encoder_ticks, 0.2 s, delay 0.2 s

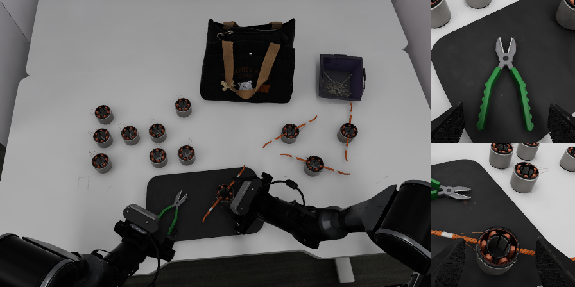R joints 46 111 -33 1 -42 -14, 267 11 69, 53 66 -53, 82 -55 15, 62. L joints -28 93 -1 5 -44 1, 210 184 41, 58 -38 -72, -54 -84 0, 72. Camera -3 56 897, 44 -2 -90, -7 -100 -1
2572,3316,1676,2061,1567,1892,62,1730,3102,2031,2101,1552,2062,72

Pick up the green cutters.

2571,3257,1582,2071,1855,1672,63,1730,3102,2031,2101,1552,2062,72
